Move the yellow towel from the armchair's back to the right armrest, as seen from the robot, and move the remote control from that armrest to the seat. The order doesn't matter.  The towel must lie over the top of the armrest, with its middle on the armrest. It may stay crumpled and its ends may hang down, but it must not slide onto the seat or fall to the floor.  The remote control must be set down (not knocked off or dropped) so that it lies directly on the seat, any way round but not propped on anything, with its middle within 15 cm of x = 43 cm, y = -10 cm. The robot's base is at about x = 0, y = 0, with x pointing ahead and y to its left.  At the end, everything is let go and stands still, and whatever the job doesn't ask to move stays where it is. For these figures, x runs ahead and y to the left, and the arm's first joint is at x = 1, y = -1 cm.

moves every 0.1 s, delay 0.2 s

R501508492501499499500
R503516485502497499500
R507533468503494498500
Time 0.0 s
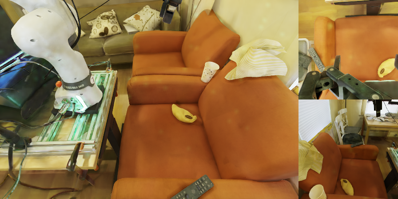C546 R506540357465592482496517598088e411460373

R509546453504492497500
R511558440505490496500
R511564434506488496500
R511567433506487496500
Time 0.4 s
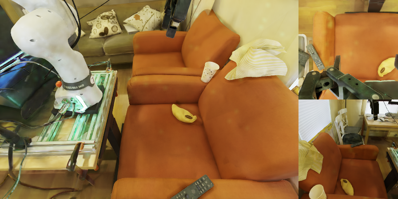C546 R508550348469594485491513599088e414460371

R512567433506487496500
R512566434505486496500
R513566433505486496500
R514566433505486496500
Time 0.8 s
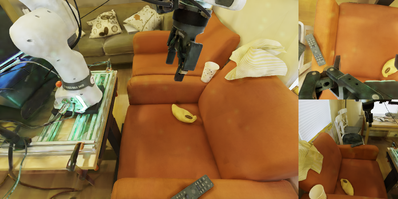C546 R512571329475596489481506598088e422460368

R514566433505487496500
R515567433506487496500
R518566434507487495500
R520566432507488495500
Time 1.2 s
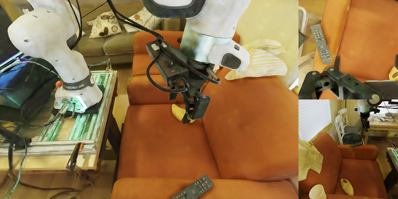C546 R514590310480598491469503595088e437463362

R522567431507488495500
R522566432506488496500
R522564434506488496500
R521553447505490496500
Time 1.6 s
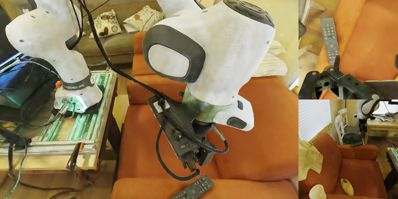C546 R517609292485599496458497591088e453471353

R520542458504492496500
R517525474503495497500
R515512485502497497500
R513503492501498497500
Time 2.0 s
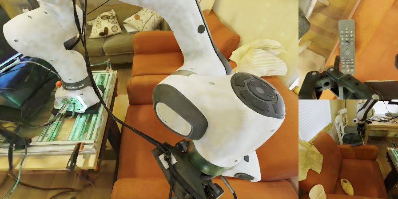C546 R519623279486599499451494587088e464481345

R510499496501498497500
R508498497501499497500
R506498497501499497500
R504499497
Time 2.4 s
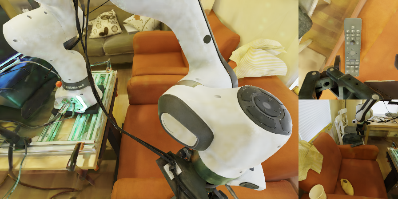C546 R521624277487599499450494586088e466483343

R503500498
R501500499
R501501500
hold
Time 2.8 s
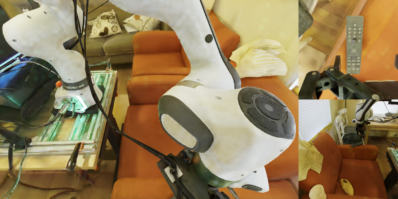C546 R522624277489599500449495586088e465483342

hold
hold
hold
hold
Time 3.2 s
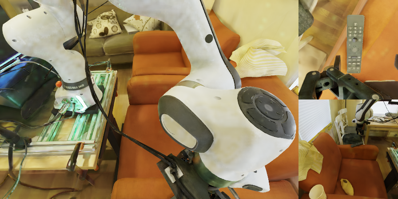C546 R522624277489599500449495586088e465483342

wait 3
R502509500500501500488
R505519500500501500488
R511540501500502501489
R517558501
R517569499
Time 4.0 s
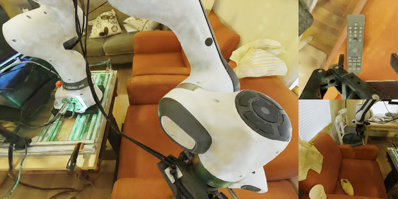C546 R523627277490599500449495586076e468486341

R515573497500503501500
R510561495499503500500
R507547494
R505531494
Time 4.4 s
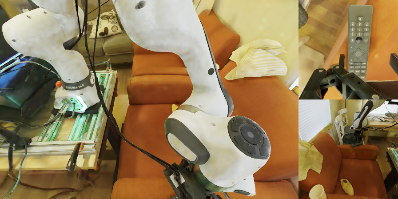C546 R526647279489599500450494586076e475497337

R505520495
R505510496500502500460
R505504497500502500460
R505501498500502500460
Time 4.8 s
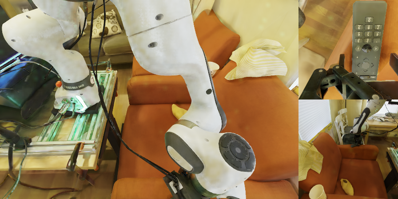C546 R526656278489599499450495586074e478504334

R504500499500502500460
R504500500500502500460
R503500500500502500460
R502500500500502500460
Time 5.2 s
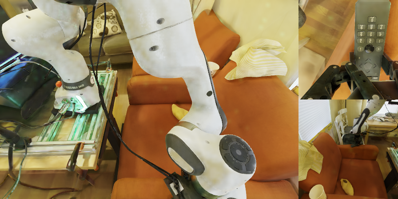C546 R526656277489599499450495587045e479505334

R502500500500501500460
R501500500501500500460
hold
hold
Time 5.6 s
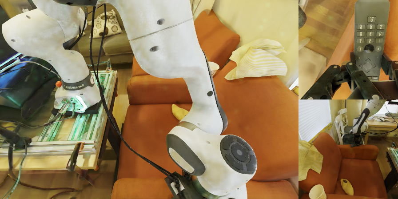C546 R527656277490599499452495587045e479505333

hold
hold
hold
hold
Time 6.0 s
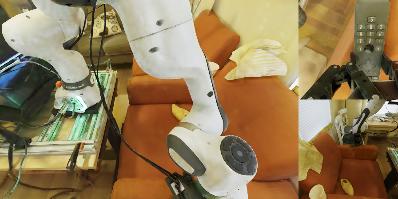C546 R527656277490599500452495588045e478505333

hold
hold
hold
hold
hold
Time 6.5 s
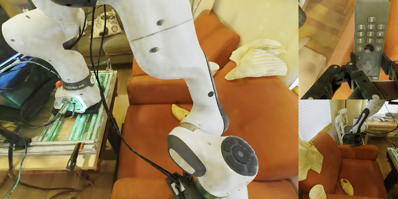C546 R527656277490599500452495587045e478505333

hold
hold
hold
hold
hold
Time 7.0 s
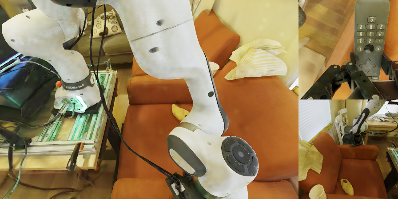C546 R527656277489599500451495587045e478504333

hold
R499489503
R499478506
R496464525
R495452543
R491460569499501499490
R487473588
R483487598498502498490
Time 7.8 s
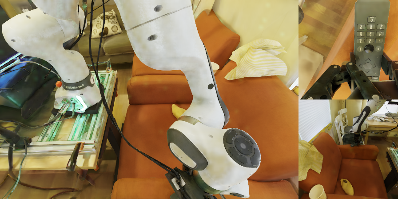C546 R527650284489599501450493586045e477499337

R481498599497502497490
R480507594497503496490
R481512589497503496490
R484527577497503495490
